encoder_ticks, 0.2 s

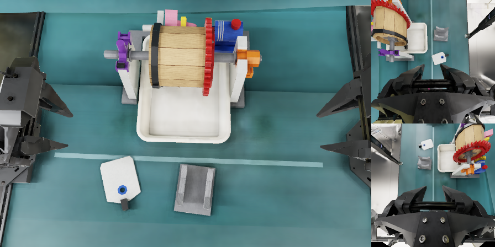R joints 9 -46 41 -6 58 10, -18 -223 269, 0 60 -80, 100 -1 0, 50. L joints -10 -44 41 6 59 -11, -23 219 253, -1 -58 -82, -100 1 0, 49. Camera -176 0 785, 30 2 -95, 3 -100 -1
2154,1524,2509,1978,2709,2164,50,1934,1548,2516,2114,2714,1918,49

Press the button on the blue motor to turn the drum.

2155,1548,2518,1979,2700,2165,50,1934,1548,2516,2114,2714,1918,50
